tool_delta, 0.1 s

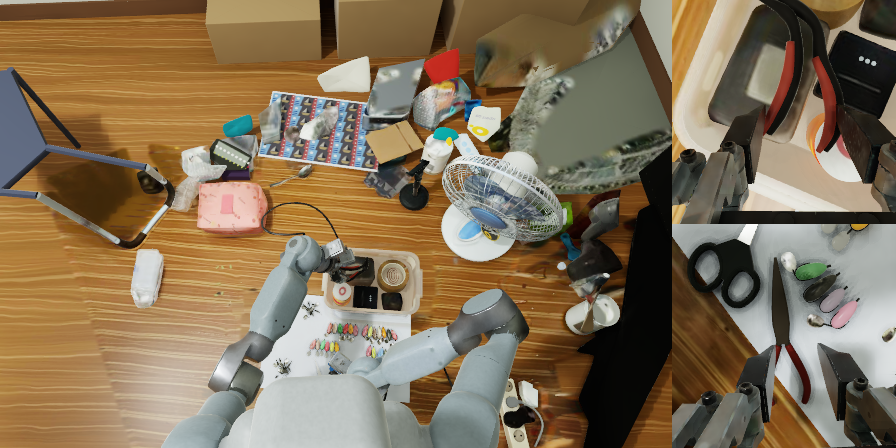R 45 1506 152, -9 99 7, 60 0 80, 31. L 32 1448 482, 40 91 13, 33 -1 -95, 48. Camera 1574, 0 91 41, 100 0 0

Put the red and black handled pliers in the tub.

R505490509500499496499 L512489508500498502457
